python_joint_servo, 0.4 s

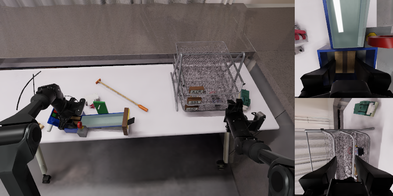R joints -16 88 -28 -8 -37 93, 394 -387 143, 92 -19 -34, -35 -1 -94, 42. L joints 5 124 -89 -8 62 108, 411 322 27, -1 -10 -100, -99 14 0, 42. Camera 7 -2 773, 57 -4 -82, -4 -100 1
right.servo_j([-0.277, 1.533, -0.496, -0.144, -0.649, 1.615])
right.gripper.move(0.042)
left.servo_j([0.082, 2.165, -1.553, -0.139, 1.076, 1.877])
left.gripper.move(0.042)

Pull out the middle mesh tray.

right.servo_j([-0.285, 1.554, -0.471, -0.149, -0.622, 1.688])
right.gripper.move(0.043)
left.gripper.move(0.035)
